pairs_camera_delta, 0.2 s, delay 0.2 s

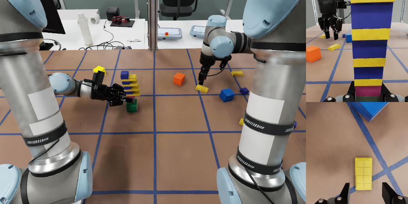R 265 -114 951, 1 70 72, -48 63 -61, 49. L -105 -22 838, 97 17 20, 2 72 -69, 32. Camera 668, -1 -69 -72

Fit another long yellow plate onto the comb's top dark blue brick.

R: position x=+2 y=+26 z=+28 rotation rx=+0.2 ry=+0.0 rz=+0.1 grip=+1 | L: position x=+0 y=+0 z=+0 rotation rx=+0.1 ry=+0.0 rz=+0.0 grip=-32
